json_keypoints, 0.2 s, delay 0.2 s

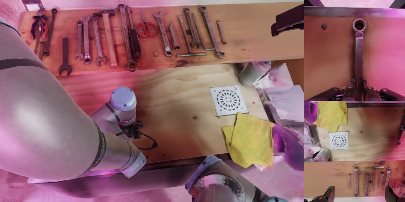R 375 -372 583, 48 1 -87, 2 100 3, 88. L 379 2 23, 0 -1 -100, 0 100 -1, 15. Camera 71 1 902, 45 -13 -88, -14 -99 7
{"right": {"points": [317.0, -373.8, 688.0, 374.0, -425.8, 581.5, 376.2, -318.3, 584.5]}, "left": {"points": [378.6, 2.9, 142.6, 378.5, 19.7, 22.5, 378.5, -15.2, 22.7]}}

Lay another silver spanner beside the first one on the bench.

{"left": {"points": [379.0, 3.3, 151.9, 378.9, 26.1, 31.8, 378.9, -21.0, 32.0]}}
